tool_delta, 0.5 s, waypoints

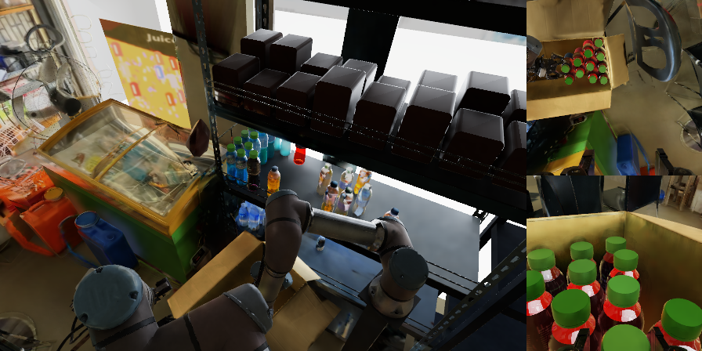R -131 1380 574, -75 64 -19, -28 -4 96, 59. L -266 637 272, -23 91 35, -79 3 -61, 57. Camera 1055, 0 67 74, 100 0 0

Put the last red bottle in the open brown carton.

R506503493499498503499 L500500500500500500501
